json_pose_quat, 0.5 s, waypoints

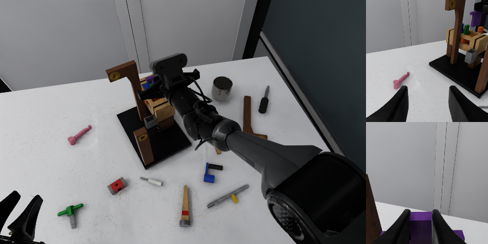R 547 -65 236, 94 31 -17, 31 -95 1, 18. L 249 220 220, 93 -31 -20, -32 -95 -1, 40. Camera 81 -54 646, 57 -9 -81, -16 -99 0
{"right": {"position": [0.547, -0.065, 0.236], "rotation": [0.100, -0.754, -0.124, -0.637], "gripper": 0.018}, "left": {"position": [0.249, 0.220, 0.220], "rotation": [0.099, 0.765, -0.126, 0.624], "gripper": 0.040}}

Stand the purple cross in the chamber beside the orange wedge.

{"right": {"position": [0.540, -0.056, 0.225], "rotation": [0.104, -0.752, -0.124, -0.639], "gripper": 0.000}, "left": {"gripper": 0.039}}
